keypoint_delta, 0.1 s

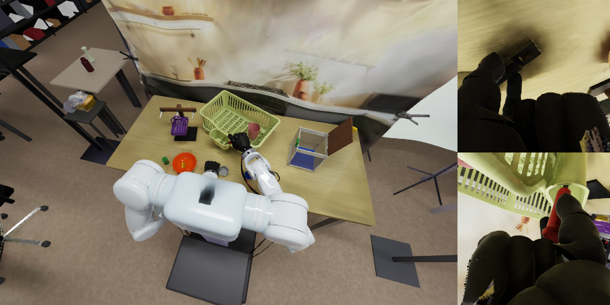R 20 835 576, -61 70 36, 6 50 -87, 15, tips 19 -127 205, 12 -160 188, -4 -126 111, 10 -126 101, 20 -115 89. L -83 1030 477, 30 95 5, -15 0 99, 15, tips 16 142 194, 19 162 183, -1 135 104, 16 126 89, 28 121 85. Camera 1042, 0 86 52, 100 0 0

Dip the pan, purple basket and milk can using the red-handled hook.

R492473509509522475509504500t500499500i500500500 L500500500503500485498500516t500500500
